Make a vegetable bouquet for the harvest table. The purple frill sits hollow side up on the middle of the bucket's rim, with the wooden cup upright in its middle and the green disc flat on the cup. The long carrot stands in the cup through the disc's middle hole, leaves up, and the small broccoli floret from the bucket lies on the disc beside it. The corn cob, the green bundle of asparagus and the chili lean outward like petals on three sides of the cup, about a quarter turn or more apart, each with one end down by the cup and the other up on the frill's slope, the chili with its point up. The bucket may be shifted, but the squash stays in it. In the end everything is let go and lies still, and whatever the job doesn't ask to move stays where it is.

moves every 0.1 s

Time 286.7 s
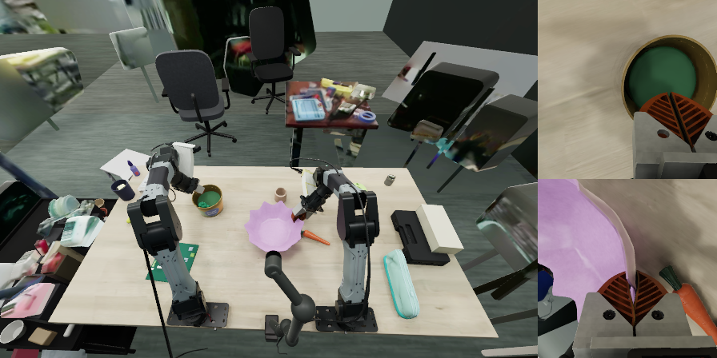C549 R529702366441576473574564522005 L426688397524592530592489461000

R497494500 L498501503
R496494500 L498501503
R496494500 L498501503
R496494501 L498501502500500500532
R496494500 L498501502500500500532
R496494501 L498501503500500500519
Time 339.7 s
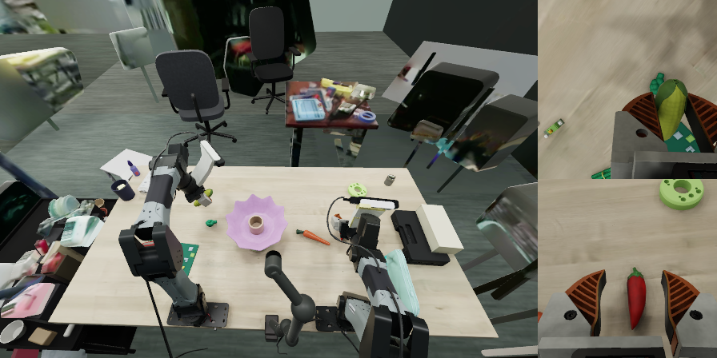C549 R581693365508553584599503489064 L441670378517594529558514419033

R503538493502508505500 L548477489504501493500
R502535491498507505500 L538480490503500494500
R502526490497506504500 L537481490503500493500
R501513492498504502500 L540480490503500493500
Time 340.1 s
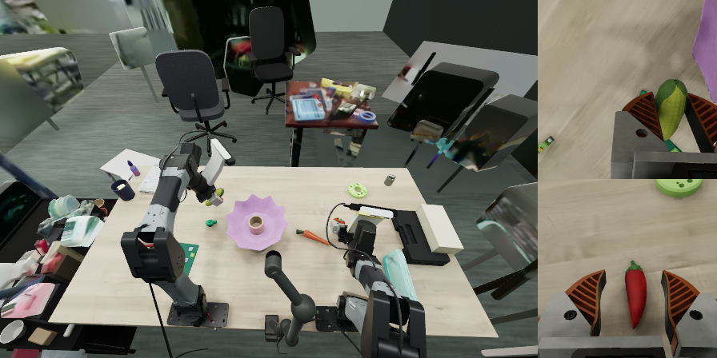C549 R582701365510553584598507484064 L453668376523593529556512418033

R501508494499503501500 L546477490504501493500
R500509494 L537478491504500494500
R500508494 L536477492505499493500
R499507495 L539476493506500493500
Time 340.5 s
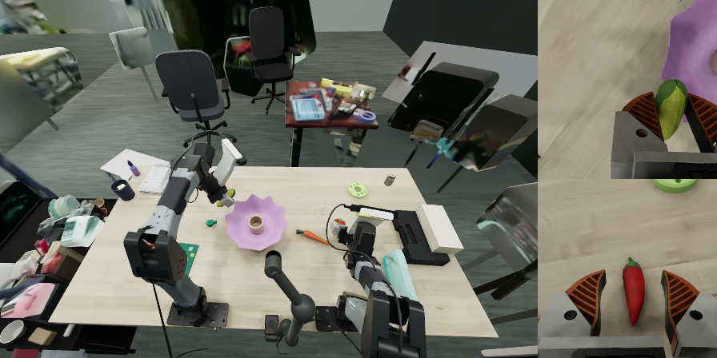C549 R582702363511554584598507482064 L464667374528592527554509416033

R498503497 L546474493507500492500
L536476493506500493500
L535477492505500492500
R500498500 L539478493505500492500
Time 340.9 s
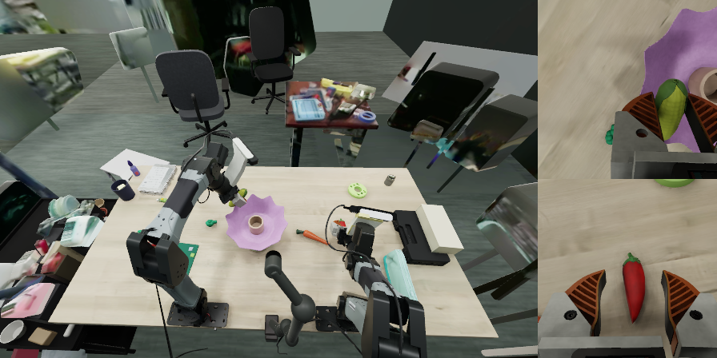C549 R582703363512554583598508481064 L476665373533590528552508415033

R500497501 L546478493506501492500
R500498501 L536479492505500493500
L534482493505499492500
L538484493505500492500
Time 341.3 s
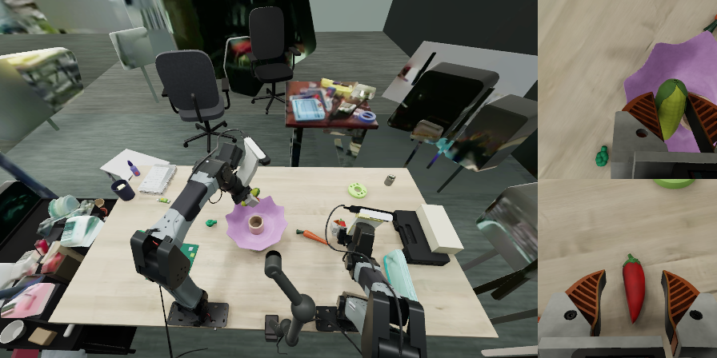C549 R582703363512554583598508481064 L488663373539587531550508414033

L544487491504501492500
L533491488502500494500
L529499490501499494500
L528506491501499494500
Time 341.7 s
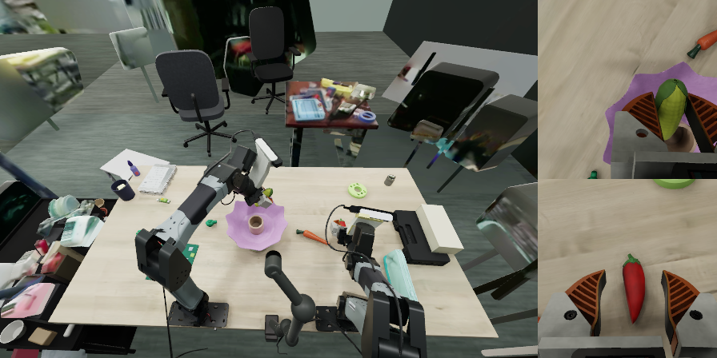C549 R582703363512554583598508481064 L499662371544584532548508413033

L528507490501500494500
L526505489501501495500
L517499491501500496500
L511501492501499496500
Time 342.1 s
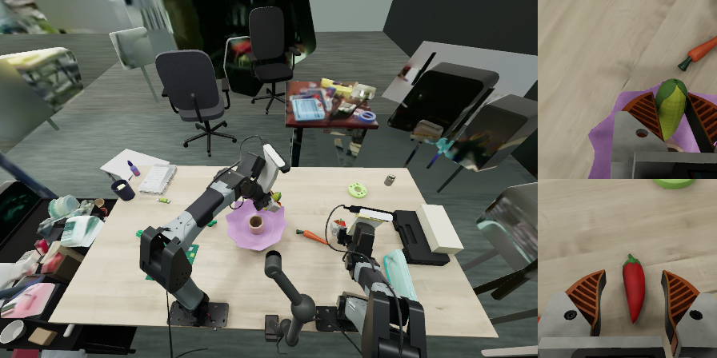C549 R582703363512554583598508481064 L507667370548582532547506412033

L508503493501499496500
L506505492500500497500
L506500491501500497500
L507497492502501496500
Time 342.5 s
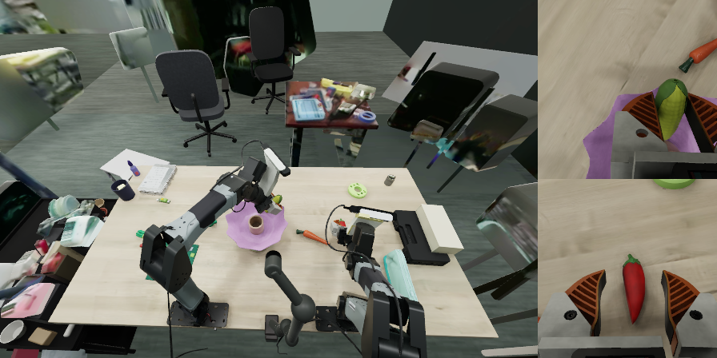C549 R582703363512554583598508481064 L508671370549581531547505412033

L507497491502501496500
L507496491502501496500
L507495491502501496500
L506491492502501496500
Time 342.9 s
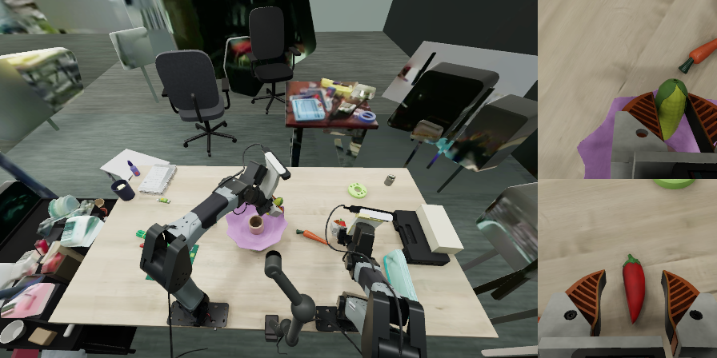C549 R582703363512554583598508481064 L509675370550581531547505412033

L505488492502500497500
L505486492502500497500
L504486493503500497500
L504486493503500497500
L504486493503500497500
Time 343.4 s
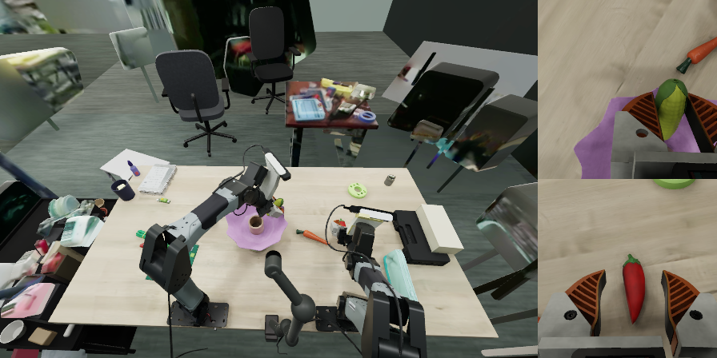C549 R582703363512554583598508481064 L510675369551581530546504411033

L503487494502500497500
L501491497
L500497499
hold
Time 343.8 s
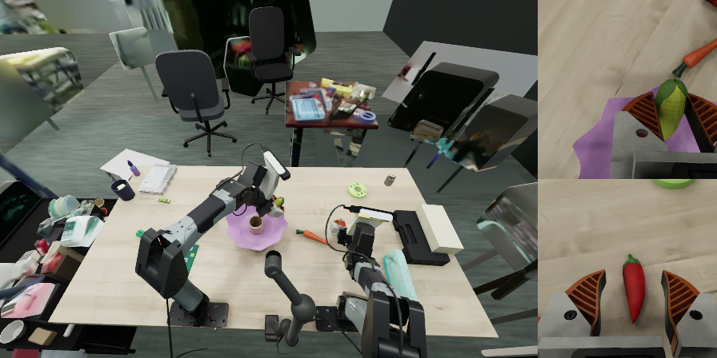C549 R582703363512554583598508481064 L510672368553579532547505412033

hold
hold
R501507504494499501500 L499509499497500502500
R502515508487498503500 L497518498493501504500
R501522511483497503500 L496523498492501505500
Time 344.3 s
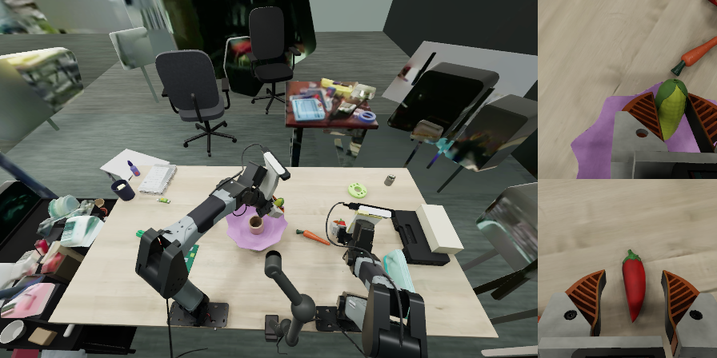C549 R582706364510561578598508482064 L510673367552580530546503411033

R501521512486497503500 L497526498491501506500
R500517509490497503500 L499522500493502505500
R501516505494498502500 L498518501496502504500
R500515504496498501500 L499514502498502502500
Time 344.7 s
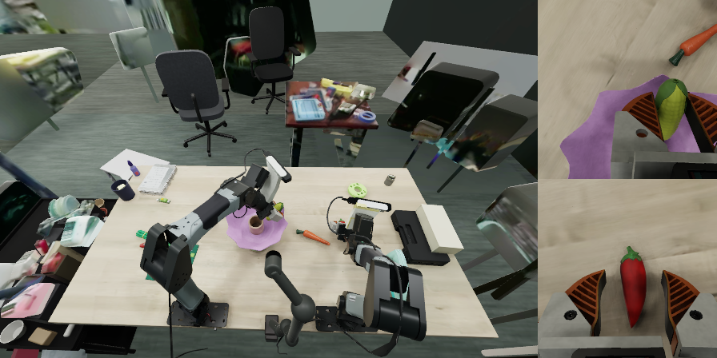C549 R582712366506569572598509483064 L509678366549583525546499411033

R500514504 L499513502
R500513503 L498515501498501502500
R500509502 L498514502499501502500
R500510501 L498512502
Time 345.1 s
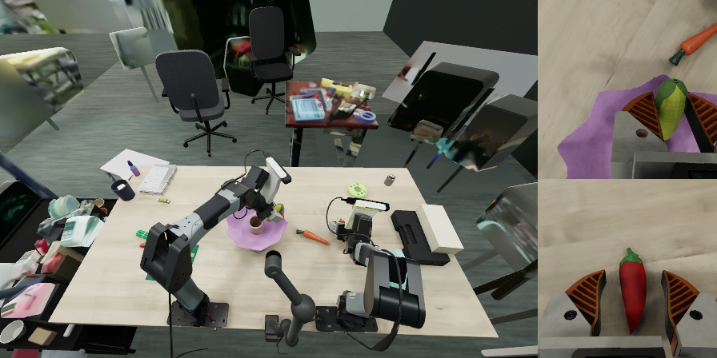C549 R583714368506569572598508484064 L509680366549583525546499411033

R499512500 L498510502499501502500
R499514500 L498508502
R499514498497500502500 L498508502
R498513496497500502500 L498508502
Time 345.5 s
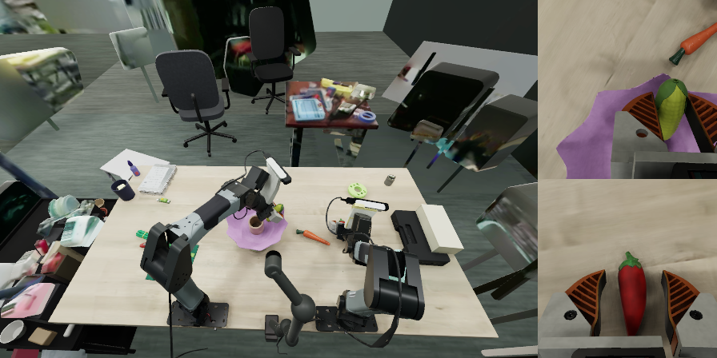C549 R583715369506569572598508484064 L509680366549584524546499411033

R498510495497500502500 L498507502
R498509495497500502500 L498505502
R498510494497500502500 L498503502
R498510494497500502500 L498501502
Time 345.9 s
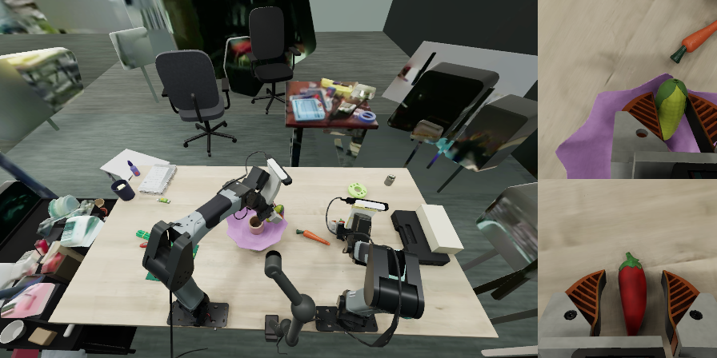C549 R583716369506569572598508484064 L509682366548584523545499411033

R499509494497500501500
R499507495
R500505496
R500504497
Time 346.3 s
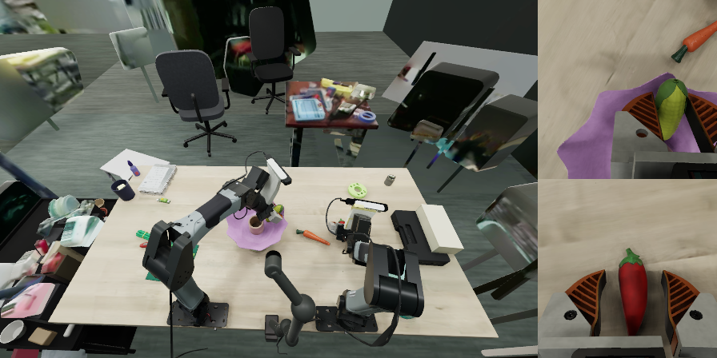C549 R583717368505570571598509484064 L509682366548584524545499411033

R500503497
R500502498
hold
hold
hold
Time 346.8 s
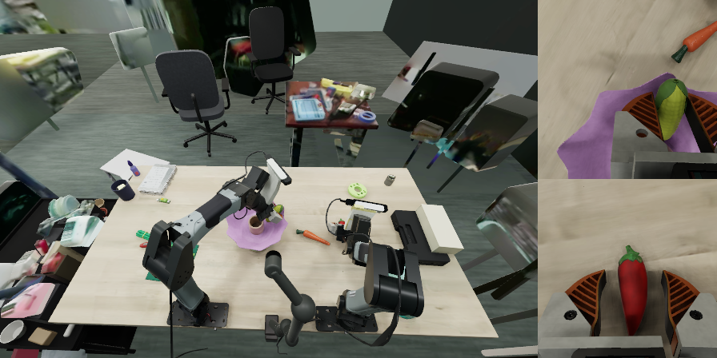C549 R583718368505570571598509484064 L509682366548584524545499411033

R500500500500500500495 L500499500500500500522
R500500500500500500495 L500499500500500500522
R500500500500500500491 L500499500500500500513
R500500500500500500491
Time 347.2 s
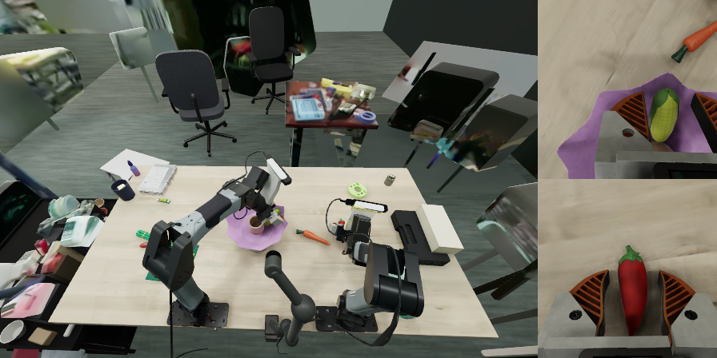C549 R583718368505570571598509484055 L509682366548584524545499411055

R500500500500500500491
R500500500500500500491
R500500500500500500491
R500500500500500500491
